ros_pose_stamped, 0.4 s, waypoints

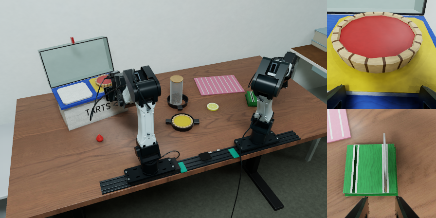R 225 -457 154, 63 -27 -73, -41 -91 -2, 26. L 437 300 163, 93 17 -32, 18 -98 1, 68. Camera -728 453 922, 75 -27 -61, -33 -94 0
right_pose: {position: {x: 0.2247, y: -0.4567, z: 0.1539}, orientation: {x: 0.908, y: -0.199, z: 0.363, w: 0.070}}
right_gripper: {position: 0.0261}
left_pose: {position: {x: 0.4369, y: 0.3003, z: 0.1630}, orientation: {x: -0.810, y: -0.076, z: -0.579, w: 0.049}}
left_gripper: {position: 0.0682}

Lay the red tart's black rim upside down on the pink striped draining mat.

right_pose: {position: {x: 0.2256, y: -0.4608, z: 0.1696}, orientation: {x: 0.903, y: -0.199, z: 0.373, w: 0.080}}
left_pose: {position: {x: 0.3957, y: 0.2680, z: 0.2006}, orientation: {x: -0.819, y: -0.080, z: -0.566, w: 0.049}}
left_gripper: {position: 0.0623}
